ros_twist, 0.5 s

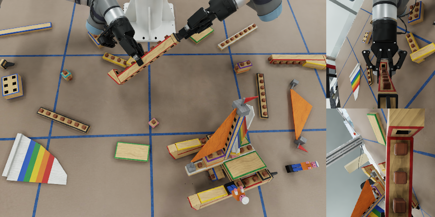R 374 -33 170, 84 47 -27, -48 40 -78, 32. L 335 115 275, 24 -78 -58, -48 42 -77, 52. Camera 851 -9 816, -41 6 -91, 5 100 5

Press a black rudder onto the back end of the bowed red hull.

right_twist: {linear: {x: 0.146, y: 0.082, z: -0.017}, angular: {x: 0.27, y: 0.93, z: -0.17}}
right_gripper: {position: 0.000}
left_twist: {linear: {x: -0.025, y: 0.181, z: 0.063}, angular: {x: 0.00, y: 0.00, z: 0.00}}
left_gripper: {position: 0.054}
